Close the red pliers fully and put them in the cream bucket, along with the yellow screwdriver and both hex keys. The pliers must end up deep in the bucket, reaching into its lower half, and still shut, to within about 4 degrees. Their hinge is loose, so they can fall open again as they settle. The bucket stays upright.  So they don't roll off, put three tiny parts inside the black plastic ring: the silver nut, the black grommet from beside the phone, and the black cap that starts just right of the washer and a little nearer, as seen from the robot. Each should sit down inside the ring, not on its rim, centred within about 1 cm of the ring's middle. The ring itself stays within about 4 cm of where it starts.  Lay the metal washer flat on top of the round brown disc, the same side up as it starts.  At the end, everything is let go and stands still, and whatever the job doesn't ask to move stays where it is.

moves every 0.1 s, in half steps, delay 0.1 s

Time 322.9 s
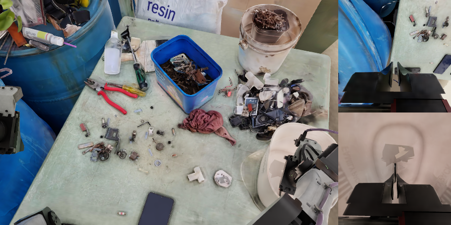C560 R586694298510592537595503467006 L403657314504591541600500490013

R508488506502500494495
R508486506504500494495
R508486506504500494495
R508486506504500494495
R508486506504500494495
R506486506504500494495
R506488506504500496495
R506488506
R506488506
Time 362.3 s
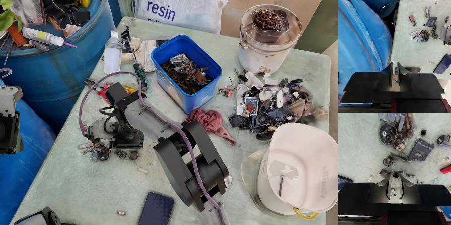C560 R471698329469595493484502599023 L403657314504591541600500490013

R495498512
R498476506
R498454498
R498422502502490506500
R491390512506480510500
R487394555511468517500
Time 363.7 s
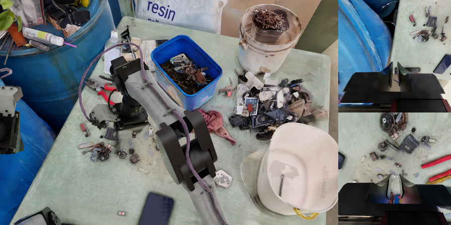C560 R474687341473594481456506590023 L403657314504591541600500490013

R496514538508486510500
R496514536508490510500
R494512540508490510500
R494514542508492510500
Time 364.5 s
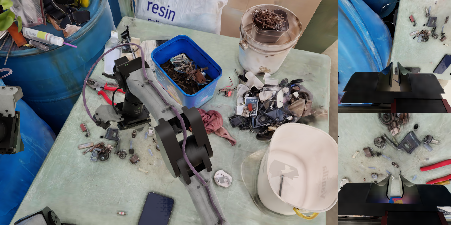C560 R475691343474594478449506586023 L403657314504591541600500490013

R492500536512500507500
R492500536512500507500
R492500536512500507500
R492500536512500507500
R492500536512500507500
R492502534512500507500
R495502528510500504500
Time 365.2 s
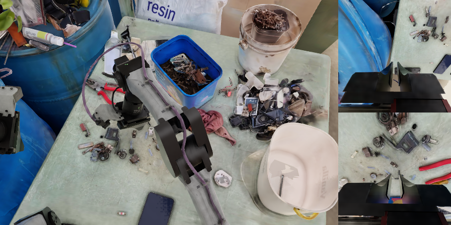C560 R474691344473594479449505586023 L403657314504591541600500490013

R495502524508500504500
R495500520508500504500
R495500518508500502500
R495500518506500502500
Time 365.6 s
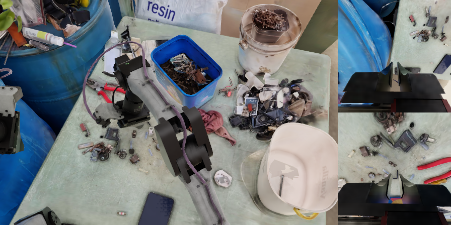C560 R474691345473594480449504586023 L403657314504591541600500490013

R495500516506500502500
R497500516506500502500
R497502512
R497502512
R499502512
R497500512
R497502512
R497502512
R497502512
R499502512
R497500512
R499502512
R503516512
R513542515506498502500
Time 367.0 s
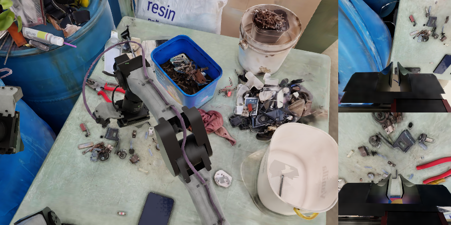C560 R474691346472594481449503586023 L403657314504591541600500490013

R517556513
R516542511
R503514516508496504500
R499506516508496502500
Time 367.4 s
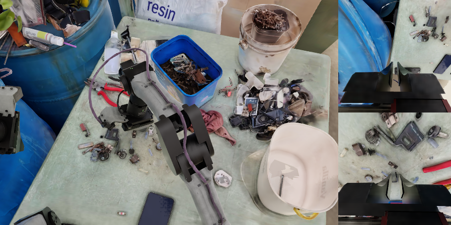C560 R476697345473594479449505586022 L403657314504591541600500490013

R499506516508498502500
R499506516508498502500
R499506512506498502500
R502504508
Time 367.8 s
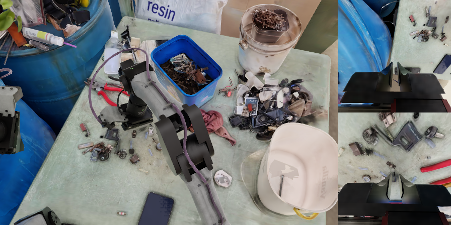C560 R476697347472594480448502585022 L403657314504591541600500490013

R504504506
R504506506
R504504506
R502504506
R502504506
R502504504
R502504504
R502504504
R502504504
R502504504
R504504502502500500478
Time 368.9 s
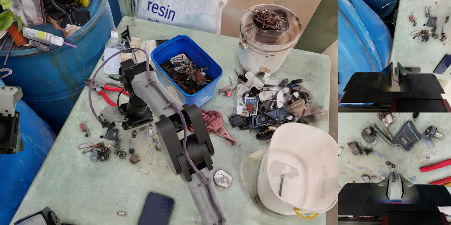C560 R476697347472594481448502585022 L403657314504591541600500490013

R504504502502500500478
R506504496500502498491
R508504494
R508504494
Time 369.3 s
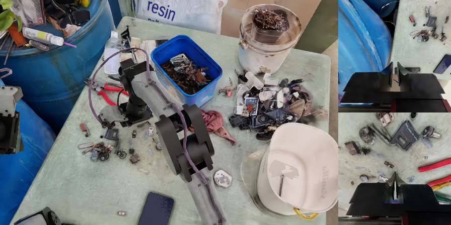C560 R475698348471594482447500585002 L403657314504591541600500490013

R508504494
R508504494
R508504494
R508504494
R508504494
R508504494
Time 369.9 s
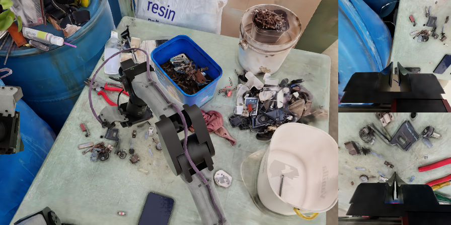C560 R475698348471594483447499585002 L403657314504591541600500490013

R508504494
R508504494
R508504494
R508504494
R508460494
R508416494
R527392485496514498498
R543382476496528502498
R568402453492542502498
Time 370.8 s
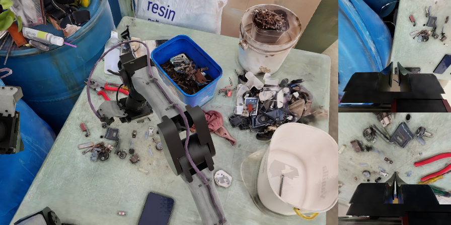C560 R478690348471594484451500587002 L403657314504591541600500490013

R575404445494548504498
R550418456500540506498
R539424470506540508498
R537432476508542508498
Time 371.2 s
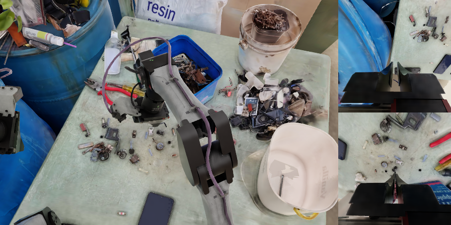C560 R491681340470594485470506595002 L403657314504591541600500490013

R533440482508538508498
R539434486512540509498
R545432484514542509498
R539438484512538509498
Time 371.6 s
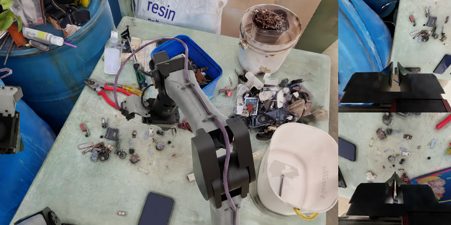C560 R499677334468594490490507599002 L403657314504591541600500490013

R543436484514540507498
R547436484514542505498
R543444484512536505498
R551440486512538503498
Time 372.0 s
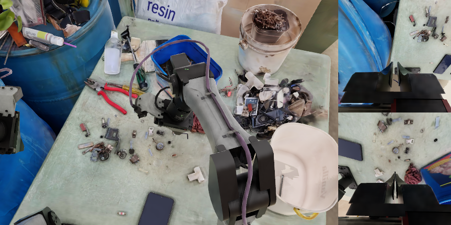C560 R508672329467594498510506599002 L403657314504591541600500490013

R557440483512542503498
R551446480512538501498
R555442477512540501498
R555442473512542501498
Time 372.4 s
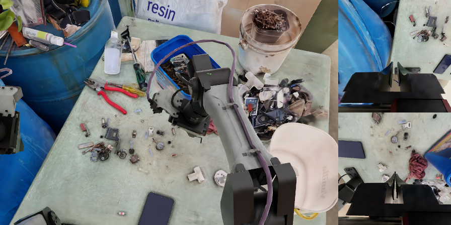C560 R518667326467594506529504596002 L403657314504591541600500490013

R549448474510536502498
R554446468508538502498
R556446463506540502498
R550452460504536502498
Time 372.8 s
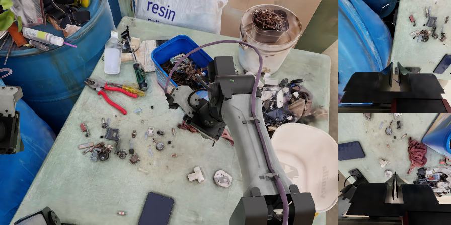C560 R527662323469594516548501588002 L403657314504591541600500490013

R554450457502536502498
R556450453502538502498
R550456456502534500498
R552456454502536500498
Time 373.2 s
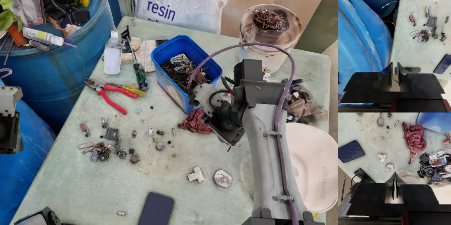C560 R538657318473593523564500576002 L403657314504591541600500490013

R556458453502538502498
R550464458502534502498
R554464460504536502498
R556462461504538502498
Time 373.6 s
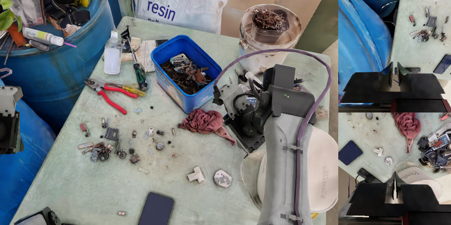C560 R548655313477593527578501563002 L403657314504591541600500490013

R548464466504532502498
R550464468506534502498
R553462470510534502498
R547460476510532500498
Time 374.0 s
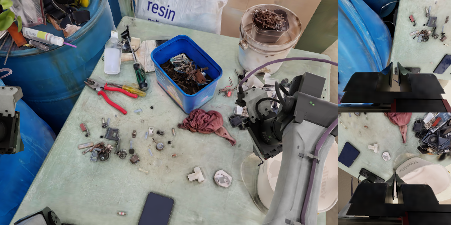C560 R559654308482594529589503546002 L403657314504591541600500490013

R551460480512532501498
R555460485514534501498
R553460486514530501498
R557464489512532501498
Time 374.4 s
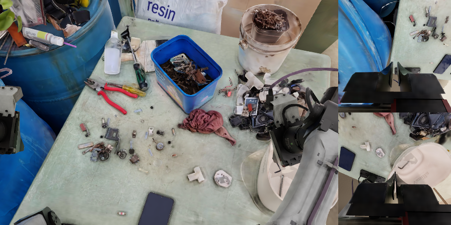C560 R571653303489593534597502525002 L403657314504591541600500490013

R560468493512532501498
R554474497510530500498
R556490499508536498498
R558500501510542496498
